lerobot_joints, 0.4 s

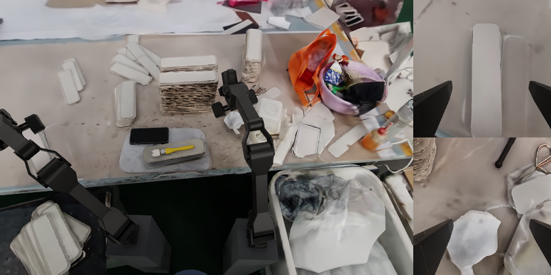R joints 12 127 110 -47 15 -10, 530 -161 89, 46 -16 -87, 25 -92 30, 86. L joints 57 124 117 -56 9 16, 308 657 145, 38 30 -87, 63 -78 0, 86. Camera -180 -38 947, 54 0 -84, 3 -100 2
{"right_j1.pos": 11.9, "right_j2.pos": 127.1, "right_j3.pos": 110.3, "right_j4.pos": -47.4, "right_j5.pos": 14.5, "right_j6.pos": -10.2, "right_grip.pos": 100, "left_j1.pos": 57.1, "left_j2.pos": 123.8, "left_j3.pos": 117.4, "left_j4.pos": -55.9, "left_j5.pos": 9.2, "left_j6.pos": 16.2, "left_grip.pos": 100}

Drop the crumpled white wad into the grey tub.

{"right_j1.pos": 15.7, "right_j2.pos": 132.3, "right_j3.pos": 122.5, "right_j4.pos": -65.7, "right_j5.pos": 21.1, "right_j6.pos": 23.9, "right_grip.pos": 100, "left_j1.pos": 57.1, "left_j2.pos": 123.8, "left_j3.pos": 117.4, "left_j4.pos": -55.9, "left_j5.pos": 9.2, "left_j6.pos": 16.2, "left_grip.pos": 100}
